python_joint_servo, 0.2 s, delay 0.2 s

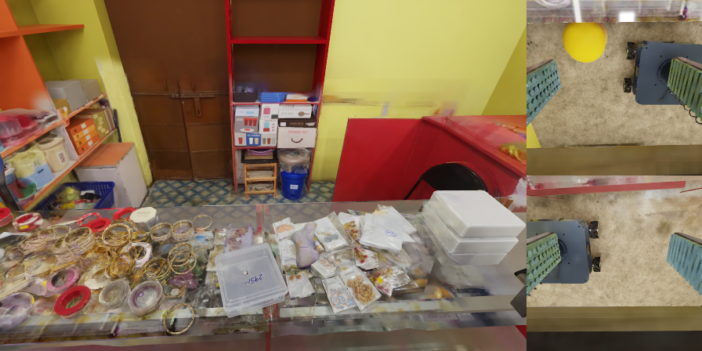R joints 32 -2 -114 105 119 27, 313 -456 182, -1 3 -100, -1 -100 -3, 84. L joints -35 -2 -114 73 -123 150, 309 458 186, -2 -3 -100, 5 -100 3, 84. Torso joints 189. Base. Head 0 34. Camera 103 -1 580, 83 -1 -55, -1 -100 1
right.servo_j([0.551, -0.036, -1.988, 1.832, 2.078, 0.465])
right.gripper.move(0.084)
left.servo_j([-0.615, -0.033, -1.982, 1.272, -2.144, 2.618])
left.gripper.move(0.084)
torso.move(0.189)
base.move(0.000, 0.000, 0.000)
head.move(0.000, 0.588)

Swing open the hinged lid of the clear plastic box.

base.move(0.019, -0.005, 0.000)
